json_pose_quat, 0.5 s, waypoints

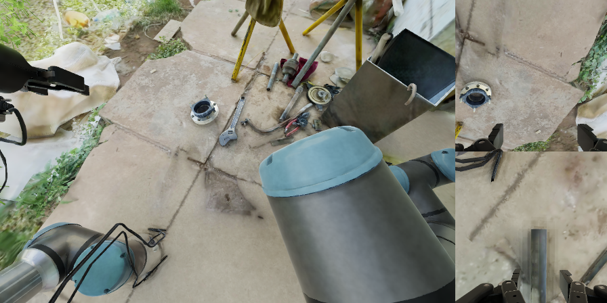R 187 -509 59, 0 0 -100, 98 20 0, 52. L 375 359 407, 45 -1 -89, 2 100 0, 88. Camera 64 11 736, 41 -4 -91, -4 -100 2
{"right": {"position": [0.187, -0.509, 0.059], "rotation": [0.000, 0.633, 0.774, 0.001], "gripper": 0.052}, "left": {"position": [0.375, 0.359, 0.407], "rotation": [0.234, 0.011, 0.972, -0.005], "gripper": 0.088}}

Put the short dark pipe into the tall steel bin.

{"right": {"position": [0.187, -0.512, 0.017], "rotation": [0.001, 0.630, 0.776, 0.001], "gripper": 0.051}}
